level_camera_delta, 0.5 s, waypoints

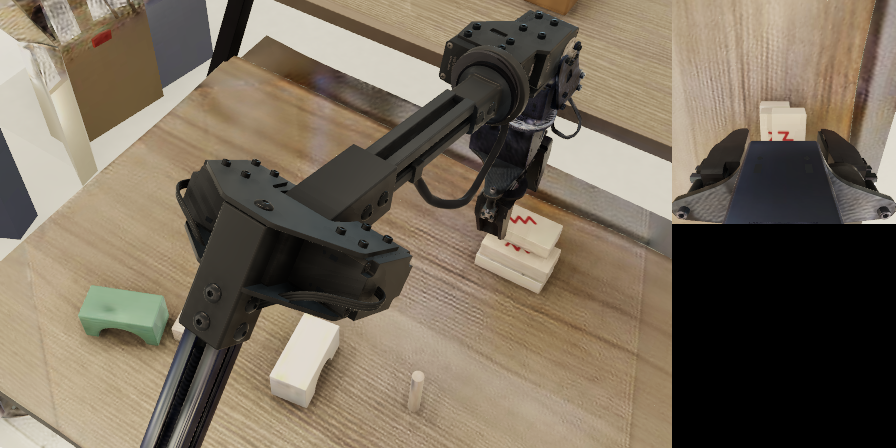R 141 518 446, 2 100 1, 53 -2 85, 50. Camera 591, 0 78 63, 100 0 0

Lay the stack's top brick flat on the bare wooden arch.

R513501492499502502501
